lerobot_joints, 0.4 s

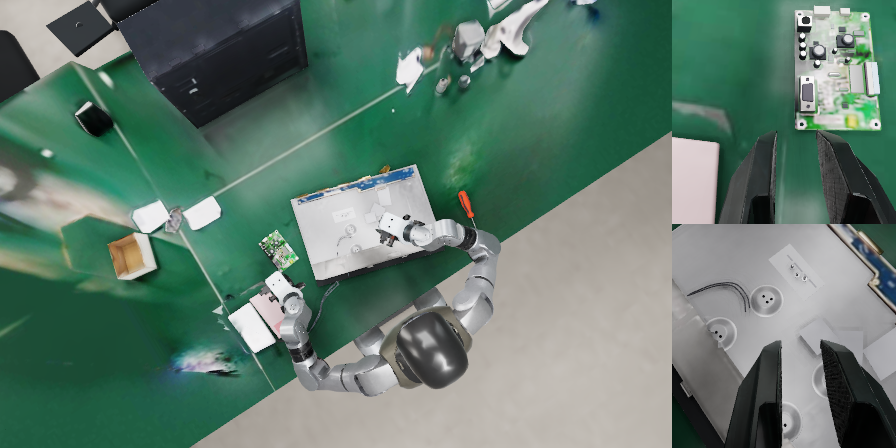R joints -38 -50 12 -26 92 74 -32, 292 -91 116, 55 40 -73, 58 -82 -2, 20. L joints -25 49 1 -9 -83 65 42, 329 233 61, 64 5 -77, 8 -100 1, 20. Camera 269 75 1338, 8 -5 -100, -55 -84 0
{"right_j1.pos": -37.7, "right_j2.pos": -49.9, "right_j3.pos": 11.7, "right_j4.pos": -26.3, "right_j5.pos": 92.2, "right_j6.pos": 74.1, "right_j7.pos": -31.8, "right_grip.pos": 25, "left_j1.pos": -25.0, "left_j2.pos": 49.4, "left_j3.pos": 0.9, "left_j4.pos": -8.6, "left_j5.pos": -83.5, "left_j6.pos": 65.3, "left_j7.pos": 42.1, "left_grip.pos": 25}

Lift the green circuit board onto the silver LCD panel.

{"right_j1.pos": -38.9, "right_j2.pos": -47.8, "right_j3.pos": 17.7, "right_j4.pos": -23.8, "right_j5.pos": 83.8, "right_j6.pos": 69.5, "right_j7.pos": -27.8, "right_grip.pos": 24, "left_j1.pos": -28.7, "left_j2.pos": 46.2, "left_j3.pos": -5.2, "left_j4.pos": -1.9, "left_j5.pos": -73.6, "left_j6.pos": 59.6, "left_j7.pos": 35.1, "left_grip.pos": 25}
